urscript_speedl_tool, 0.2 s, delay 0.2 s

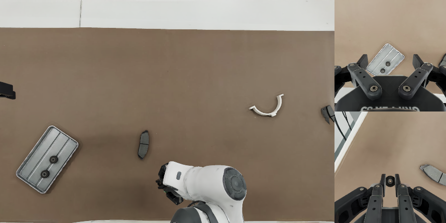R -14 781 -142, -49 86 -15, -36 -4 93, 20. L -446 566 118, 0 100 1, 99 0 11, 88. Camera 887, 1 99 14, 100 -1 0

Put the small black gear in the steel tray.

speedl(in_tool([0.105, 0.075, 0.067, -0.21, 0.04, 0.30]), a=5) # right
rq_move(255) # right
speedl(in_tool([0.000, 0.000, 0.000, 0.00, 0.00, 0.00]), a=5) # left
rq_move(0) # left
